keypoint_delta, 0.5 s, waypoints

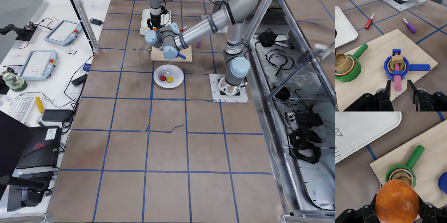R -60 871 1161, 1 100 0, 86 -1 -51, 63. L 42 876 1001, 39 74 54, 81 0 -59, 30. Camera 1000, 3 88 48, 100 -3 0

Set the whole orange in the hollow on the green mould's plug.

R519491499535500480465501521 L500500500504500497496500503
